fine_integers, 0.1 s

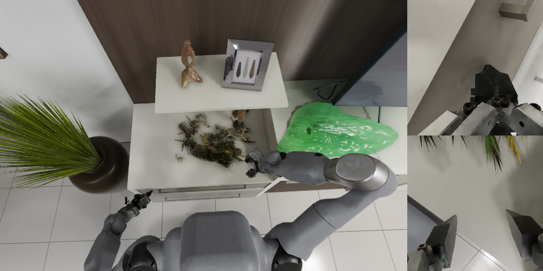R 373 -228 77, 16 14 -98, 71 -70 2, 54. L 310 334 -94, 64 -41 -65, -76 -47 -45, 0. Camera 64 25 1258, 40 -1 -91, -3 -100 -1
37340,-22769,7739,-28261,-11811,-3123,5379,31002,33431,-9426,-23234,16097,-13050,0

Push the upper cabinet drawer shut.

37351,-22776,7741,-28258,-11831,-3132,5480,30101,34261,-7991,-23175,15959,-13123,1370
